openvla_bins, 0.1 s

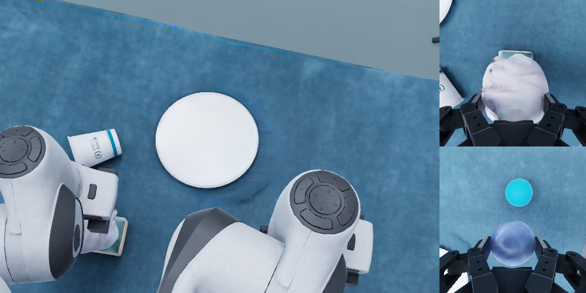R 105 176 833, 0 37 93, -19 91 -37, 58. L -234 123 908, -1 36 93, -10 93 -36, 72. Camera 1003, 0 -37 -93

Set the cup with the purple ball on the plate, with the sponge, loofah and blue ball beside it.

128 128 128 128 128 128 55 128 128 128 128 128 128 100
